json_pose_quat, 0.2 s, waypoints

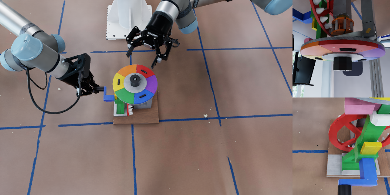R 480 -159 104, 2 50 -87, 100 -4 0, 23. L 499 21 305, 82 -51 -25, 53 85 0, 87. Camera 863 -5 804, -43 7 -90, 7 100 4
{"right": {"position": [0.480, -0.159, 0.104], "rotation": [0.181, -0.696, -0.670, -0.185], "gripper": 0.023}, "left": {"position": [0.499, 0.021, 0.305], "rotation": [0.589, 0.216, 0.760, -0.168], "gripper": 0.087}}

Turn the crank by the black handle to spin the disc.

{"right": {"position": [0.493, -0.160, 0.132], "rotation": [0.180, -0.695, -0.670, -0.187], "gripper": 0.000}}
